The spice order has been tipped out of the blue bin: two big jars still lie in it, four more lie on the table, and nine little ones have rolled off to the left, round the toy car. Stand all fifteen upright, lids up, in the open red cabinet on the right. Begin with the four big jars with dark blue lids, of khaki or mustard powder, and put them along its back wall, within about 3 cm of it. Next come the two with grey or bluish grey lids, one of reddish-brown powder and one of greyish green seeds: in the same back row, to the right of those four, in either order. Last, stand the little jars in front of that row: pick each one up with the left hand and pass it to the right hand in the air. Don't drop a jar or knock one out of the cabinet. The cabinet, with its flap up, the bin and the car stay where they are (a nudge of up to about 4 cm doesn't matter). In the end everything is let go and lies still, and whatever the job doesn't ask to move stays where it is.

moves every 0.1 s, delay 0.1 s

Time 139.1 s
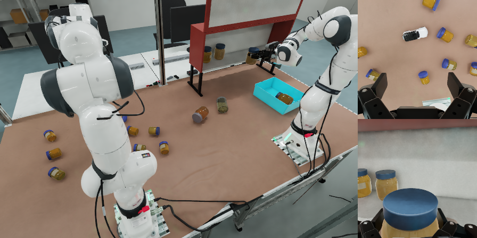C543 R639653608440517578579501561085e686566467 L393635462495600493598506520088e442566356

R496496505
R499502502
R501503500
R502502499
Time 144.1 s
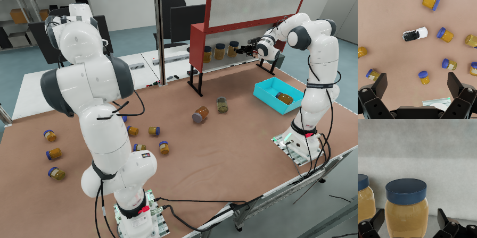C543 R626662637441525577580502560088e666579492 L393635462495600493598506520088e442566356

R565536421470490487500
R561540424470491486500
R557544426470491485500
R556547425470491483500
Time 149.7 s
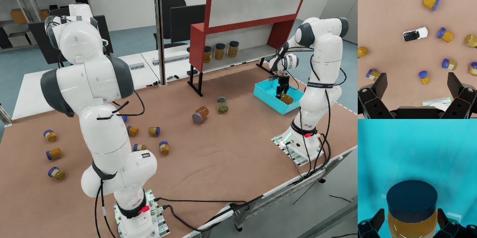C543 R705725551512592463579514560088e674578495 L393635462495600493598506520088e442566356

R498515503501500504500
R498513503501500504500
R498512503501500503500
R498510502500501503500
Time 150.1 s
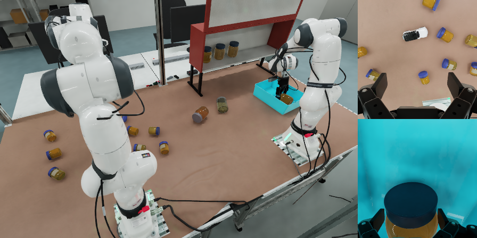C543 R705727551512592463579514560088e673579496 L393635462495600493598506520088e442566356

R498510502500501503500
R498509502500501504500
R498509502501501504500e501505507
R499508503
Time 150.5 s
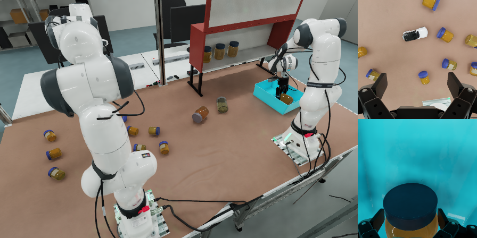C543 R705728551510593464579515560088e673579496 L393635462495600493598506520088e442566356

R499506502
R499503502
R499500503
R499499503
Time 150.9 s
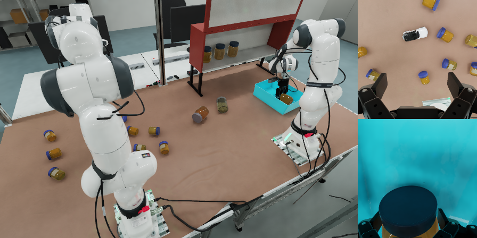C543 R705730551509593464579516559088e673580497 L393635462495600493598506520088e442566356

R499498503
hold
hold
hold
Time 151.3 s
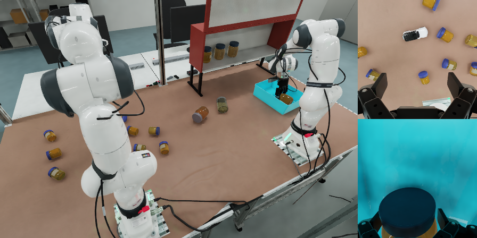C543 R705729552509593464579516560088e673580498 L393635462495600493598506520088e442566356

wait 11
R500499499499499500500
hold
R500499500499497501500
R500499500500496501500
R501499501500497501500
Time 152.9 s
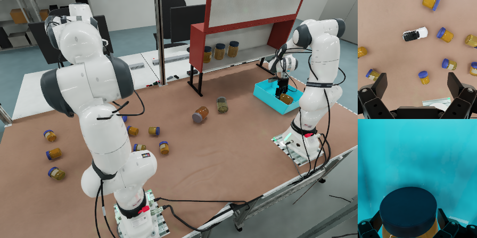C543 R705729551508593464578517561088e673580498 L393635462495600493598506520088e442566356

hold
R501498501500499500494
R500498501500499500494
R500497501500499500460
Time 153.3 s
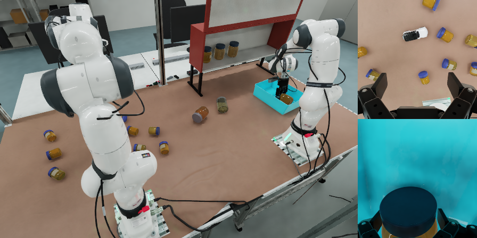C543 R705729551508593464577517561085e673580498 L393635462495600493598506520088e442566356

R501497500500499499460
R502488502500499499460
R502480504500499499460
R504462508
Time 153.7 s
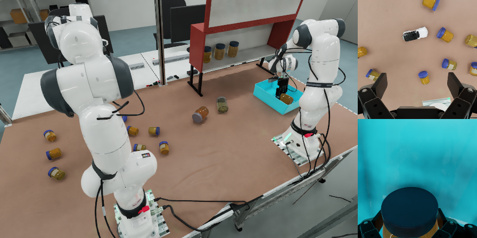C543 R705729552508593463577517561085e674580497 L393635462495600493598506520088e442566356

R505445510
R506427518504500501490
R505417525508501503490
R501429536515502509490
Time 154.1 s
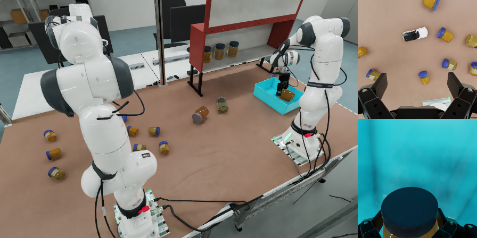C543 R705715558506594465576518562085e677576492 L393635462495600493598506520088e442566356

R497446543521503513490
R492467545524503517490
R487482547527504519490
R482488545527505520490
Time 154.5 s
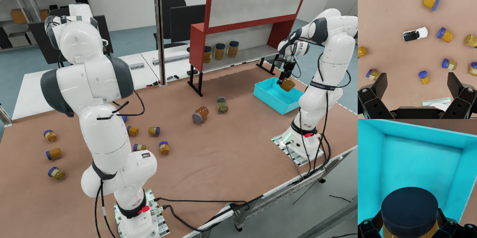C543 R704702573490599487575516564085e683571484 L393635462495600493598506520088e442566356

R476487542527506519490
R467480538527507520490
R460472536527508520490
R454463533527508521490
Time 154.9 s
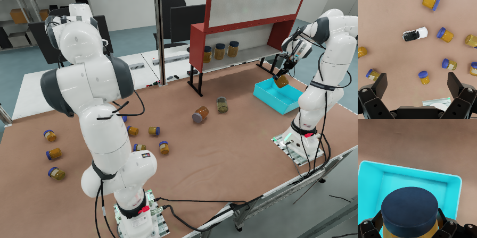C543 R696700587470594515576515563085e685571482 L393635462495600493598506520088e442566356

R452457530527509522490
R452450528527509521490
R455446526527510520490
R459439525528510518490
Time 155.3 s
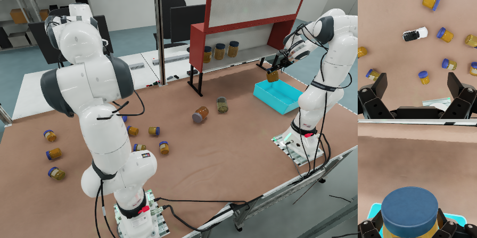C543 R681689598453578542578515561085e685569478 L393635462495600493598506520088e442566356

R462433525529511516490
R468425524530511512490
R472420524530511509490
R473424526527510507490
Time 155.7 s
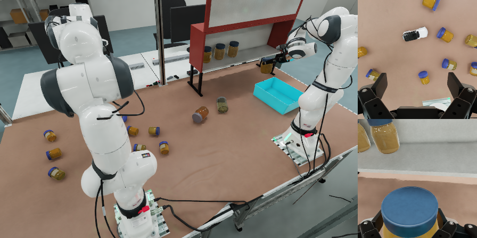C543 R671671609449553568582508556085e686567473 L393635462495600493598506520088e442566356

R473431530524509506490
R476450532516507504490
R479468533510505502490
R486483524504504501490
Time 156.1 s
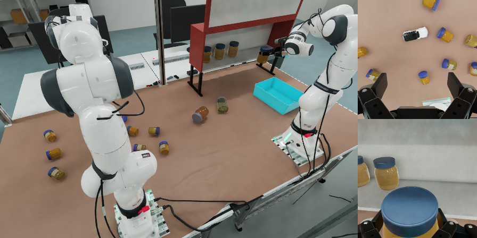C543 R663654617451534580585501552085e687567470 L393635462495600493598506520088e442566356

R492494517501503500490
R497500511
R499501508
R499499506
